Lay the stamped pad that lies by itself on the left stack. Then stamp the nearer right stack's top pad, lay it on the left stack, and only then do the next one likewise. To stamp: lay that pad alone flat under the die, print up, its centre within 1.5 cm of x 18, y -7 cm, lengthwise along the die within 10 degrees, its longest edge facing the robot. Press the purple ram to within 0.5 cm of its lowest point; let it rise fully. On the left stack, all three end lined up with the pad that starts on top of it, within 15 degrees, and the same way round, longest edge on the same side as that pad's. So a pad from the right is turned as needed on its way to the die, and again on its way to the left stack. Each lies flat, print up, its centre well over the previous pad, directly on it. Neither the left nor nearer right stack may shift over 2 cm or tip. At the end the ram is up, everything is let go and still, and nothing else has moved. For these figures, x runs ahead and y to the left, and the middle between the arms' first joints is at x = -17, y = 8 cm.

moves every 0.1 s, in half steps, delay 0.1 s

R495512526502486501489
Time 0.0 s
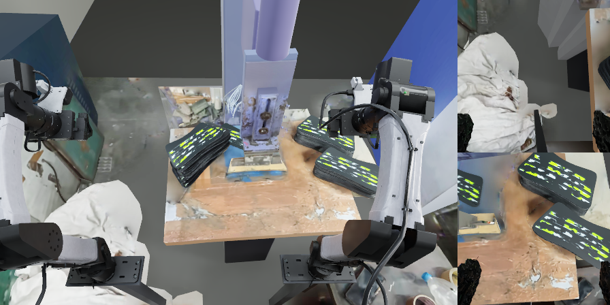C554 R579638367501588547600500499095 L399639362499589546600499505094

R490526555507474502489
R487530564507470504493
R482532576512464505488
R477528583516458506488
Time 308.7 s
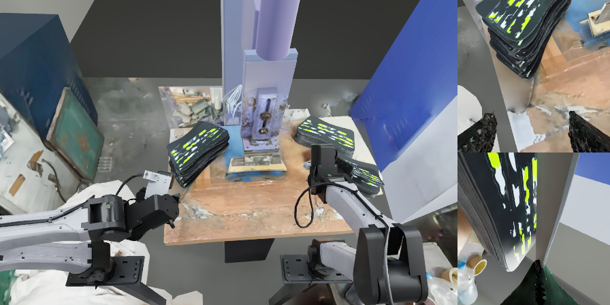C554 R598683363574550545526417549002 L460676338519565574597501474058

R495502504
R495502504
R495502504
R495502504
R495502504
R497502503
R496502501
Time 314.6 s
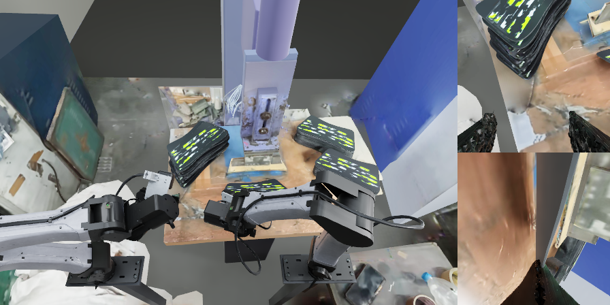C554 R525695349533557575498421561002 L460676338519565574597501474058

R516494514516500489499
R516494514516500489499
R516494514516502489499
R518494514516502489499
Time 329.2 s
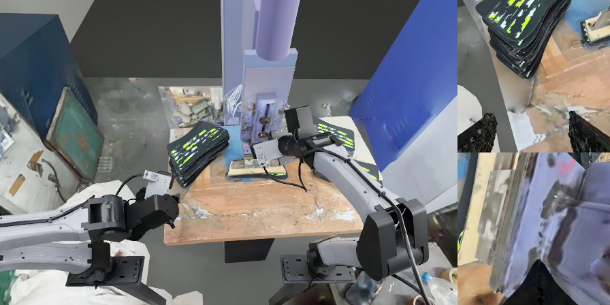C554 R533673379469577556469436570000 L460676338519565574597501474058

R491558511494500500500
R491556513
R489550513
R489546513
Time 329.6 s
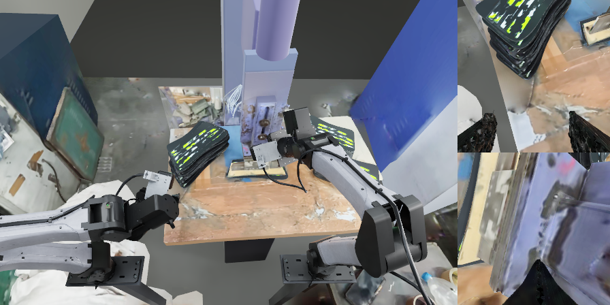C554 R533675379469578555468437571000 L460676338519565574597501474058

R491542513
R491542513
R491542513
R489542513
R489542513
R491542513
R491542513
R491518511 L523514514501504498500
R492496508 L545526529503508495500
R494478508 L565538538504512493500
R497468503 L576542541506514490500
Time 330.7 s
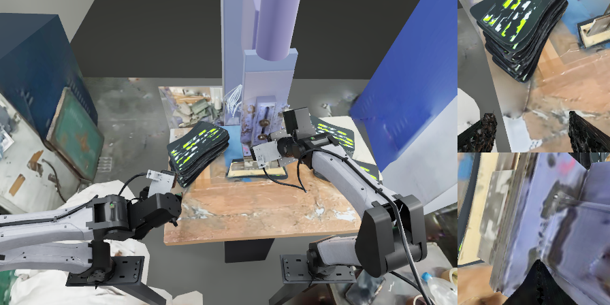C554 R533675379469578554468438572000 L462678340520564574596501473058

R497454497 L587538542506518486500
R498452494 L587528542508518483500
R502456485502500501514 L589526544509518481500
R506460478502500501505 L591526545509520481500
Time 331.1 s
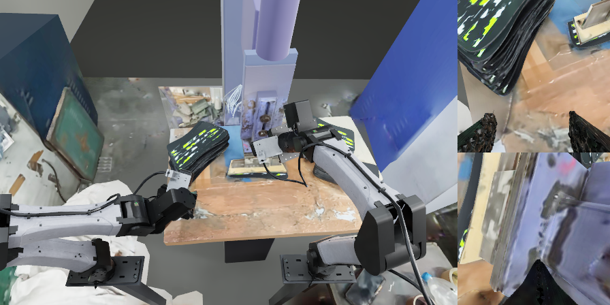C554 R533669379469579553468439572002 L473687347525562574595501468058

R510466475 L584522541509518481500
R518476453500500500508 L586522540509518481500
R528484430498500499514 L590518539509518481500
R534488414496500499508 L590520539509518481500
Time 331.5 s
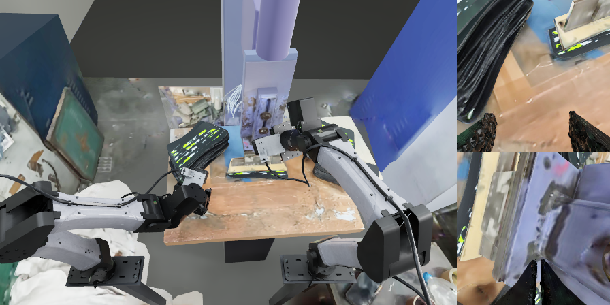C554 R534664377468577556469436570010 L482693352531560574593499463058

R547516414488504503512 L595512542509518479500
R555544422481510505512 L604500546511516474500
R554554433477510506507 L604492546511516474500
R552566440476512511510 L591492545512516476500
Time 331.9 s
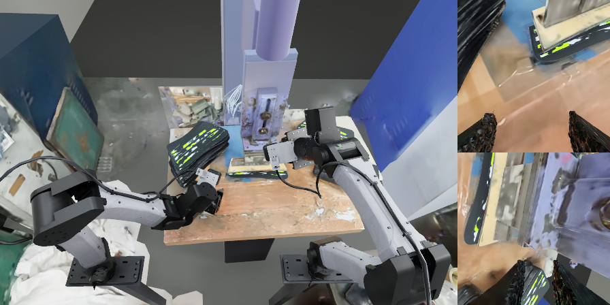C554 R542661369468574559476434571025 L492702357536558573590497457058

R552574448478514517510 L577496545513516478500
R554586450479516520505 L571498547511516478500
R536582459478518527507 L558504550509514481500
R517574470481520530506 L547504556509514481500
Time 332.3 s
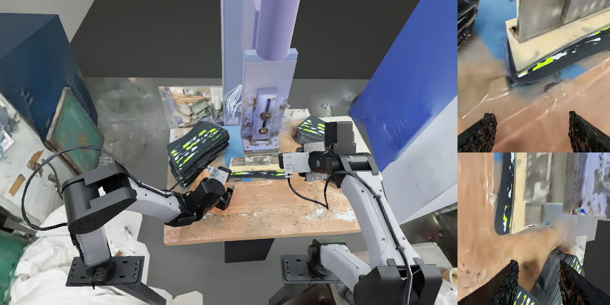C554 R554673363469578555494441580037 L501706363543554572588493453058

R496560485483524536506 L537494544508512483500
R490552493484530538500 L530486527506510486500
R486544502484534540505 L532476512507510488500
R488542508482538540500 L531476508507510488500
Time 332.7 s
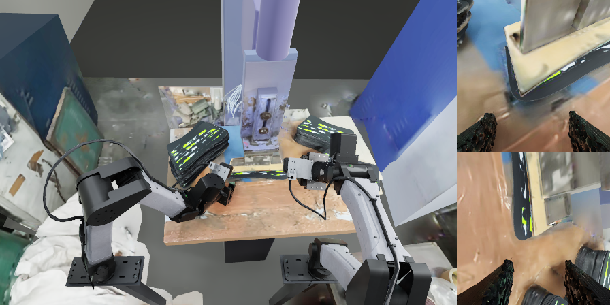C554 R554680362464576554514447584044 L502708368545553572587492451058

R489542511478540541500 L527480509506508490500
R489542513476540542500 L525482508506508490500
R490542515476542542505 L525484508504506491500
R490540515478542541505 L525484508504506491500
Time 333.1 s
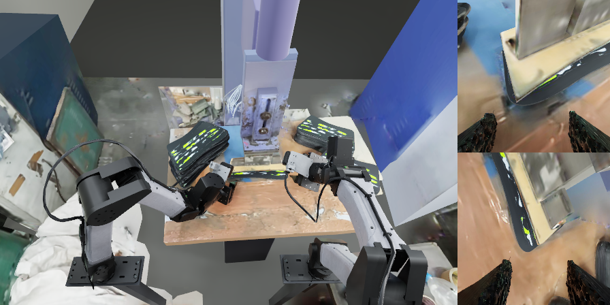C554 R553685365461575554539460583048 L503708368546552572587492451058

R490540515478542541505 L523484508504506491500
R488538516478542541500 L522486506504506491500
R488540516478540541500 L522486506504506491500
R488540516478540541500 L522486506504506491500
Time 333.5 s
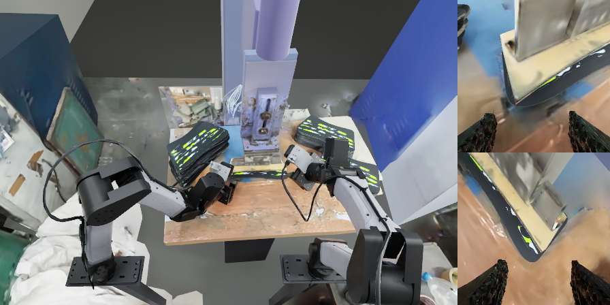C554 R553689369460573556560475576052 L503707368546552572587491451058

R488542516478540541506 L522486506504506491500
R487544514478540541506 L522486506504506491500
R489548511480540541505 L521488507504506493500
R490548507482538538500 L514494504503504495500
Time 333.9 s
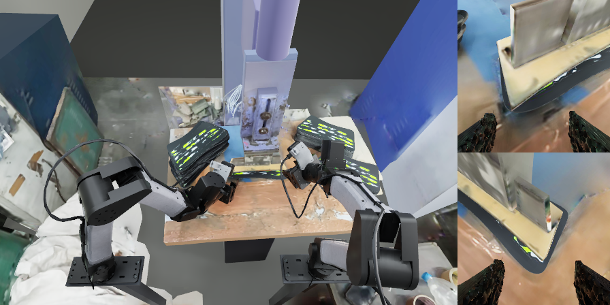C554 R552695372458571557577495563058 L505706368548550572586490450058

R490536503488528530500 L505498503
R490528501493518521500
R489524499497508513500
R490530494496504507500
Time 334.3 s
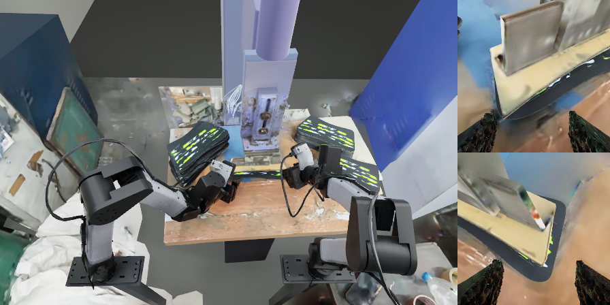C554 R552699374458568560586509551059 L506705369550548572585489449058

R490532488495502505500
R490532488
R490534486
R490534486
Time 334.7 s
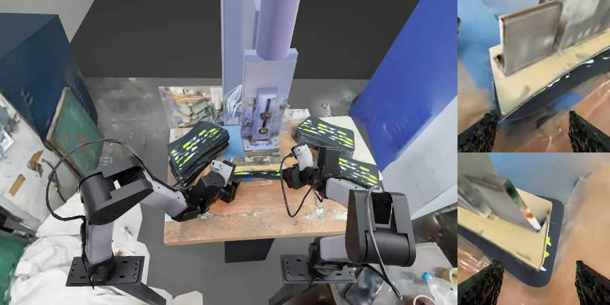C554 R552703375458568560587511548059 L506706369550548572585489449058

R489528484
R489520484
R489516484
R489516482
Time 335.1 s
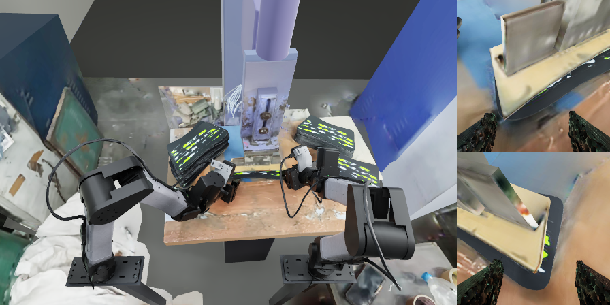C554 R552704376458567561587511548059 L506706369550548572585489449058

R490518480494498502500
R490518480494498502500
R490520480494498502500
R490520480494496502500
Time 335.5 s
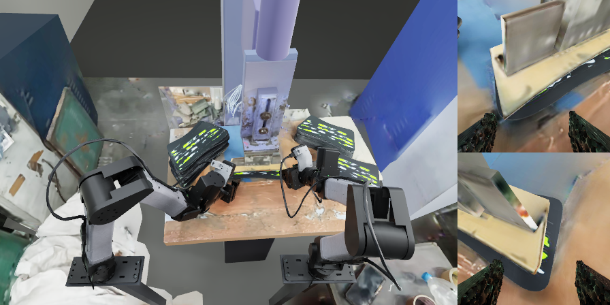C554 R552704376458567561587511548059 L506706369550548572585489449058

R490520480494496502500
R490520478494496502500
R490518480494496502500
R490518480494498500500
